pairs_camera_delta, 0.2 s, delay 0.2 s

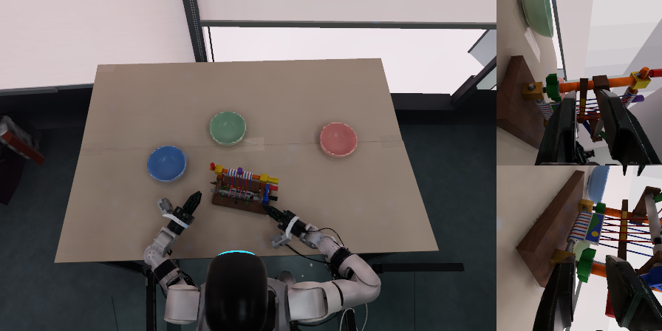R 60 140 1036, -79 -43 43, -28 -38 -88, 24. L -156 92 1018, 55 -81 20, -3 -25 -97, 20. Camera 1077, 0 -39 -92

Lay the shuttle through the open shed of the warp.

R: position x=+0 y=+0 z=+0 grip=-1 | L: position x=-6 y=+3 z=-3 rotation rx=+0.4 ry=+0.0 rz=-0.3 grip=+1
